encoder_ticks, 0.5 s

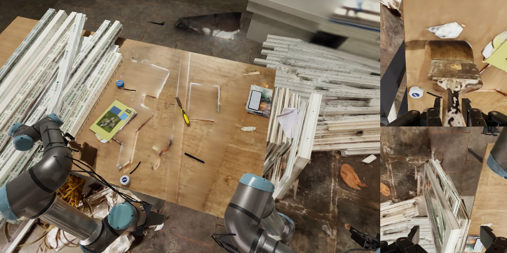R joints -16 -125 103 -59 -63 -108, 197 -595 522, 48 1 -88, -1 100 0, 88. L joints 148 -61 88 -86 -116 145, 266 793 211, 13 -63 -77, 98 18 1, 35. Camera 60 33 1358, 41 11 -90, 27 -96 0
1870,625,3217,1377,1337,815,88,3728,1354,3053,1068,723,3694,35

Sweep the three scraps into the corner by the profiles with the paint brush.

1870,625,3217,1377,1337,815,88,3750,1413,2951,1130,752,3737,0
